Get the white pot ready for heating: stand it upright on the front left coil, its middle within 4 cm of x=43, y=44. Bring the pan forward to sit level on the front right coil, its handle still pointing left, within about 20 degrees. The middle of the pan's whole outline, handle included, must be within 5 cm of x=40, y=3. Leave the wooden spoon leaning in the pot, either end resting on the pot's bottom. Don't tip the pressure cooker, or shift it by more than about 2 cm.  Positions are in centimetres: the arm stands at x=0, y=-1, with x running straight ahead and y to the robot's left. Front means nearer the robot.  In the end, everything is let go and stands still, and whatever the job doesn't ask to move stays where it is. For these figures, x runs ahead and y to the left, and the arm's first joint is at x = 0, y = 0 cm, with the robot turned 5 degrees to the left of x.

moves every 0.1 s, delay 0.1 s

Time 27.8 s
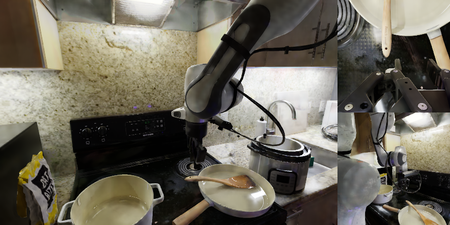C514 R523580389500600506518506402045e581442314

R537497524494502500500
R526498516495501500500
R522500514495501500500
R518502511495500501500
R518502512495500501500
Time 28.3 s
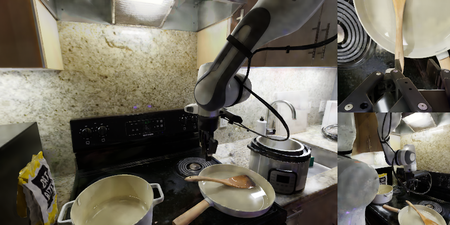C514 R535578399500600505514505401045e583442315

R515504510495500501500
R513504508494500501500
R510505506494500501500
R508505505495500501500
R507506504495499501500
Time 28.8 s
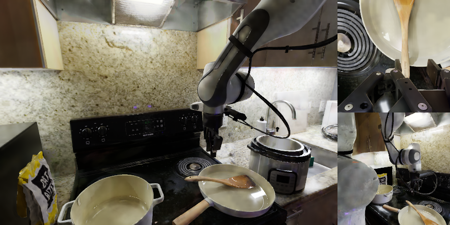C514 R541577404501600504512504401045e584442317

R507506503495499501500
R507506503495499501500
R507505503495499501500
R506505502495499501500
R503505500495499501500
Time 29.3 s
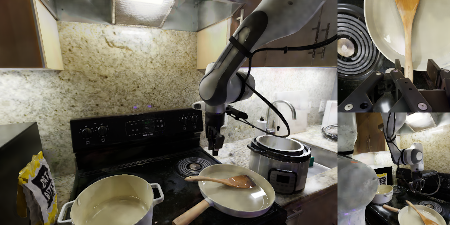C514 R544577406501600504512504401045e584442318

R501506498495499501500
R500506496495499501500
R500506496495499501500
R500506496496499501500
R500505497497499501500
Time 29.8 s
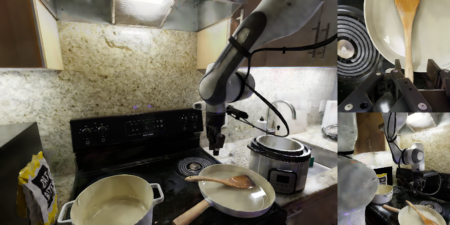C514 R544578407501600502512502401045e584442319

R499504498
R498502498
R498500499
hold
hold
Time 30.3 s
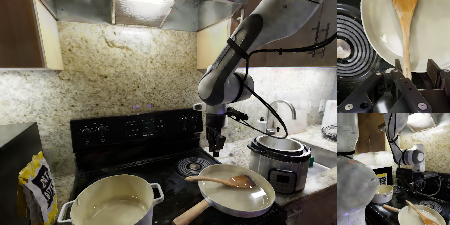C514 R544579406500600500513500401045e583443320

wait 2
R501509499
R502520499
R503533499
R503544501
R503550501
